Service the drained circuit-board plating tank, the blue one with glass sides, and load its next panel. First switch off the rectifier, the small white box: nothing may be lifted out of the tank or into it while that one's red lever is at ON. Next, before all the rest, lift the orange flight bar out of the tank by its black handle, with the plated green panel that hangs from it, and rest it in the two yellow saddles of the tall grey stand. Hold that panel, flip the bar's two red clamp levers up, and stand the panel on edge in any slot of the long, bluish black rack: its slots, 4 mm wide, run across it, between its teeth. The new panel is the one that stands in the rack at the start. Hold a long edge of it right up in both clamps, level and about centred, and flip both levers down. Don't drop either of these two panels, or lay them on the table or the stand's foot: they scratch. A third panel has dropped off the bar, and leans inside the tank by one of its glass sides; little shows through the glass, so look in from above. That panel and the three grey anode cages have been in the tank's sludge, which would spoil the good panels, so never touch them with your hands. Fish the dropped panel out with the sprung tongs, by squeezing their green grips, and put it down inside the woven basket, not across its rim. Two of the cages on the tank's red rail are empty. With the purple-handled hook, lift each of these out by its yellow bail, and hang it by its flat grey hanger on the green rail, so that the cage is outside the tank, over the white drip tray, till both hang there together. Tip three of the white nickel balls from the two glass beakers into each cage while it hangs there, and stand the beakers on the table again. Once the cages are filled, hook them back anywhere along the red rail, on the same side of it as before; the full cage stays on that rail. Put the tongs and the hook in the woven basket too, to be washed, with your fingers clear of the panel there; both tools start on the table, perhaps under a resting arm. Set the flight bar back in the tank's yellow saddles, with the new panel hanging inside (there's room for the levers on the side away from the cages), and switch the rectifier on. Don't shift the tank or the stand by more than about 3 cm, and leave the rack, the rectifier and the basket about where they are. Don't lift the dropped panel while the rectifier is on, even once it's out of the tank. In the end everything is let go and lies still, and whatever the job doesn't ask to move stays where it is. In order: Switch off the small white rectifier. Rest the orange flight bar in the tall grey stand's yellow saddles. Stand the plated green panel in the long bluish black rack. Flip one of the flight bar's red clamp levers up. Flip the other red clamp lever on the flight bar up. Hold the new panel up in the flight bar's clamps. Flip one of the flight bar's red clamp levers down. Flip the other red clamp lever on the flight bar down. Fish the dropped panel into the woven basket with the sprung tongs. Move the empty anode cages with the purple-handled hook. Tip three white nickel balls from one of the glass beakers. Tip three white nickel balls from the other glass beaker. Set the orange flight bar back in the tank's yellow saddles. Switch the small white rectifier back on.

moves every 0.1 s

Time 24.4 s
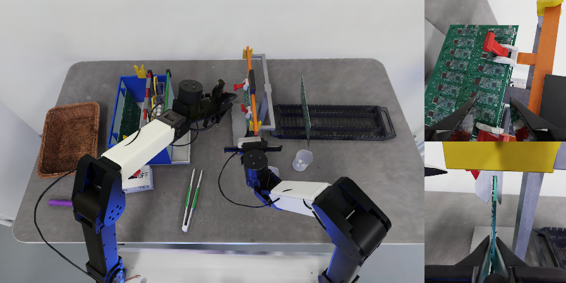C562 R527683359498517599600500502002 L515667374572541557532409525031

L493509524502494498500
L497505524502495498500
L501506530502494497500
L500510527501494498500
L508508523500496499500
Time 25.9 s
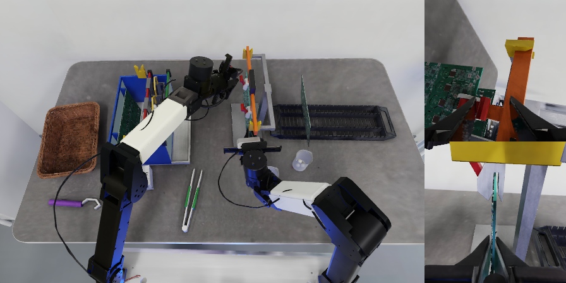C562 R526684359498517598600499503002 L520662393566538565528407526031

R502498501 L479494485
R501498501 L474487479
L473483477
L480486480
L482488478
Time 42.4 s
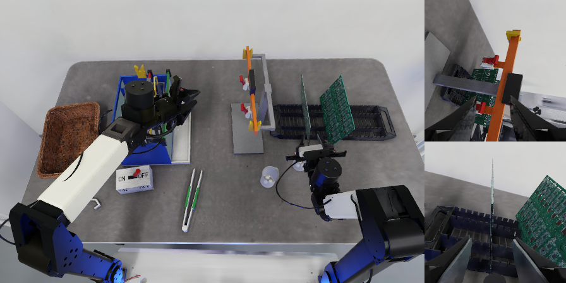C562 R577690357507516598597476497040 L489648363566537565527407526031

R500502513
R501501514
R501502508
R500502507
R500502507
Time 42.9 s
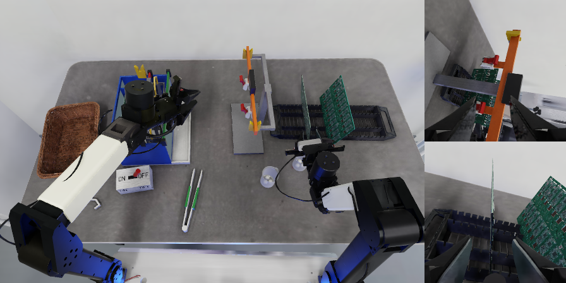C562 R577690361507516598597476497040 L489648363566537565527407526031

R500502508
R501502508
R501502508
R501502507
R500502504500499500460
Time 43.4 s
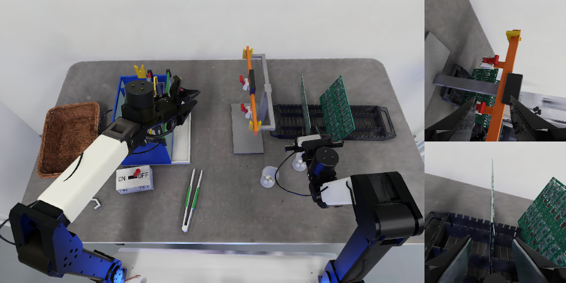C562 R577691365507516599597476497033 L489648363566537565527407526031

R500501501500499500460
R500500500500500500475
R500500500501500500495
hold
hold
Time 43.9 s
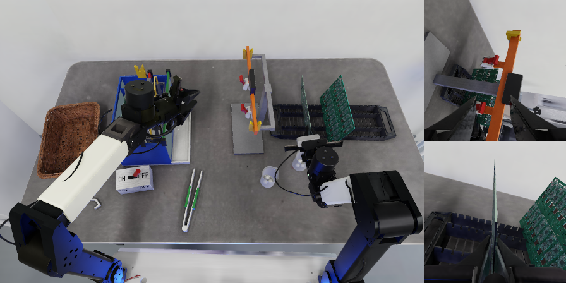C562 R577691366506516599597476498002 L489648363566537565527407526031

hold
hold
hold
hold
hold
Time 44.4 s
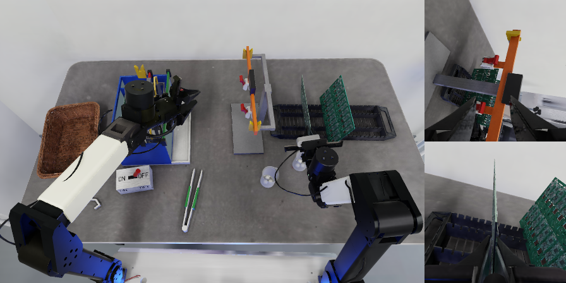C562 R577691365506515599597476498002 L489648363566537565527407526031

R498488500
R496477500
R496459501
R496448501
R491445496500499501499
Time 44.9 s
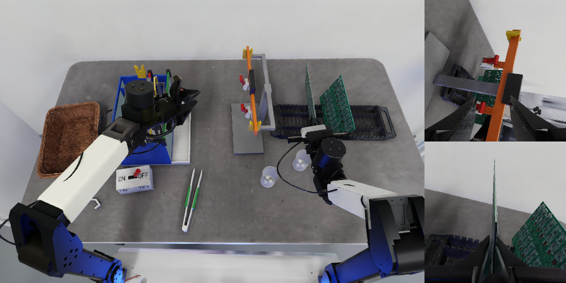C562 R576674365507513599597476497002 L489648363566537565527407526031

R485449491500499502499
R479453487501498503499
R477452485503499503499
R474451484504499504499
R473451482505499504499
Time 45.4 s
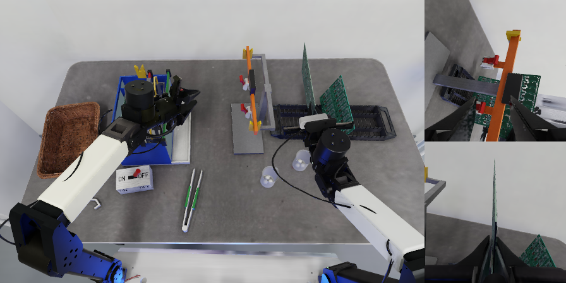C562 R567653360504509599598478498002 L489648363566537565527407526031

R470454481505499505499
R469456480505499505499
R466458480505499506499
R465458479505499507499
R461461479504499508499
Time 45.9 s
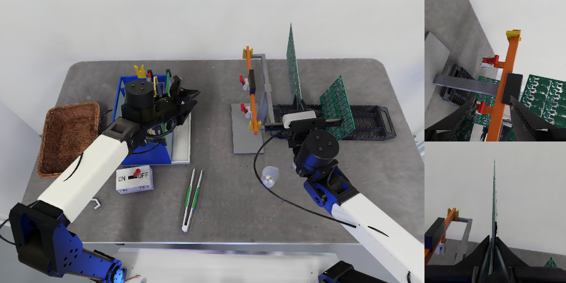C562 R550633351501501600599485499002 L489648363566537565527407526031

R459464479504499508499
R462473482503498507499
R467481485502499506499
R469484487501499506499
R467491487500498507499
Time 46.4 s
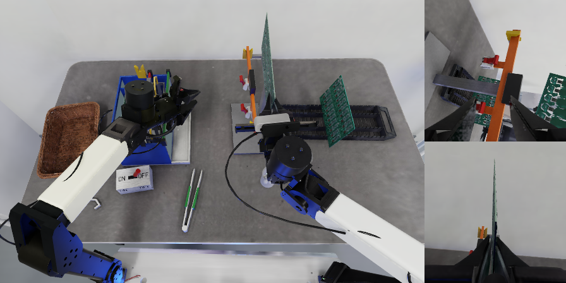C562 R530621343498496600600494502002 L489648363566537565527407526031

R465498487500498507499
R466502488500498507499
R470510491499499506499
R475516493498499506499
R477522494498499504499
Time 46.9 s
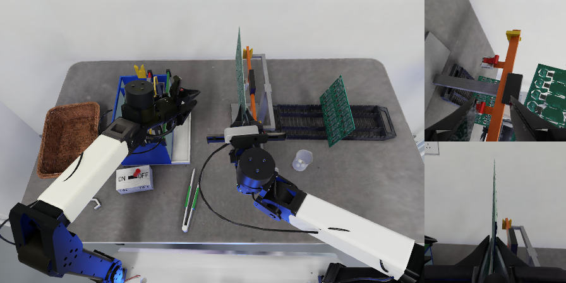C562 R515628339496499600600500504002 L489648363566537565527407526031

R481527495497499503499
R484530497497500503499
R486532498497500502499
R489533499497500502499
R491533500497500502499
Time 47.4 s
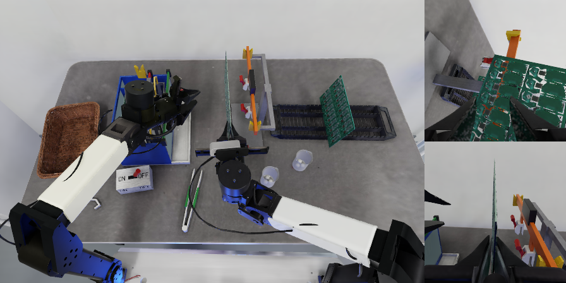C562 R508643339496504600600500504002 L489648363566537565527407526031

R492533500497500502499
R493534501497500501499
R495534502497500501499
R497534503497500501499
R499533505497500502499
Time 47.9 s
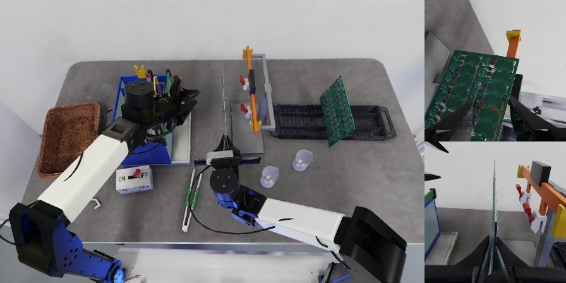C562 R506663340497511599600499503002 L489648363566537565527407526031

R500534506497500502499
R501534507497500501499
R505532509498500501499
R508530512498501501499
R510529513
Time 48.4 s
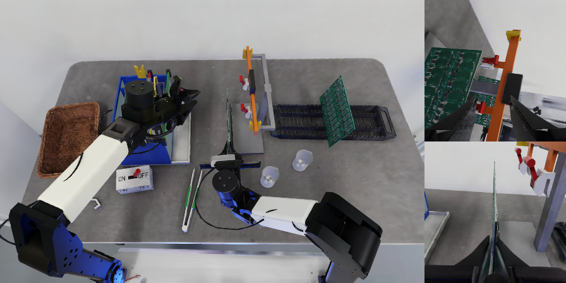C562 R509679344499516599600497502002 L489648363566537565527407526031

R514524517
R518518521
R514509517
R512506515
R510505514
